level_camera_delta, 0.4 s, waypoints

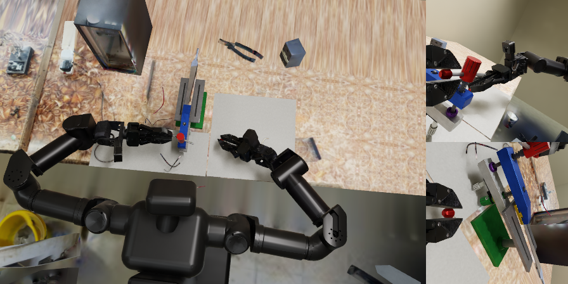R 42 1350 399, -73 51 45, 59 14 80, 15. L -171 1242 382, 98 19 1, -17 87 -47, 16. Camera 1445, 0 96 28, 100 0 0

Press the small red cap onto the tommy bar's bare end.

R470414474460489525485 L500500500500500500484
